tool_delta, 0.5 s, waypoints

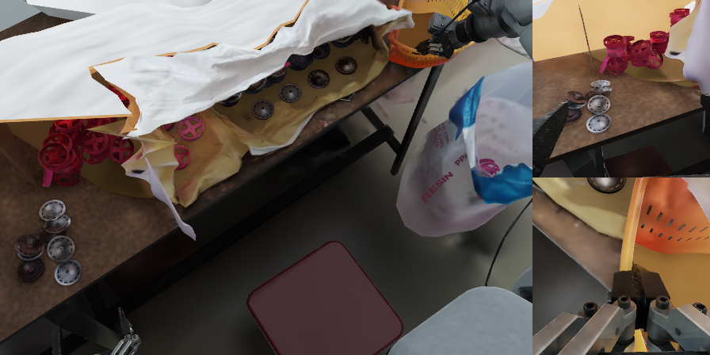R 365 1039 828, -52 81 27, 25 -16 95, 3. L -309 932 168, -31 27 91, 95 3 32, 100. Camera 1124, 0 91 42, 100 0 0

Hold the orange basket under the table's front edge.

R475443467501501498497 L500500500500500500437
